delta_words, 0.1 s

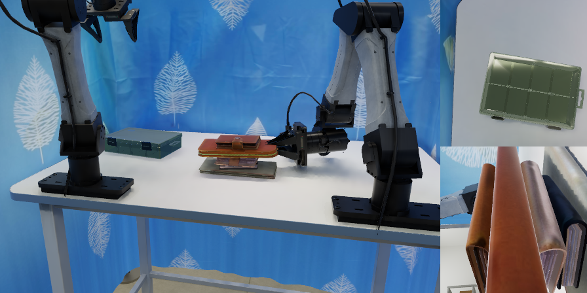R 123 259 869, -99 8 -8, 8 100 1, 16. L -279 -8 1012, 12 86 50, 98 -1 -20, 98. Camera 320, 0 28 96, 100 0 0

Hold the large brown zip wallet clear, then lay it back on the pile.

R up 1 tipleft 1 close 16 L right 0
